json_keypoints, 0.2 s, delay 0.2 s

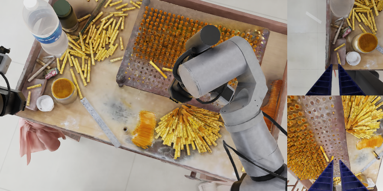R 422 -2 123, 7 14 -99, -99 9 -6, 16. L 239 367 97, 37 5 -93, 14 -99 0, 15. Camera 186 -11 996, 19 8 -98, 39 -92 0
{"right": {"points": [413.1, -18.5, 241.8, 439.7, -3.4, 124.4, 404.2, -0.2, 122.2]}, "left": {"points": [194.6, 361.1, 208.0, 241.8, 349.5, 96.8, 236.8, 384.5, 96.7]}}

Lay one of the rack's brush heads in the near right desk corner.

{"right": {"points": [426.2, 30.0, 224.2, 462.8, 48.9, 110.1, 430.3, 63.8, 107.7]}, "left": {"points": [194.6, 360.9, 207.9, 241.6, 349.9, 96.7, 236.8, 383.9, 96.6]}}
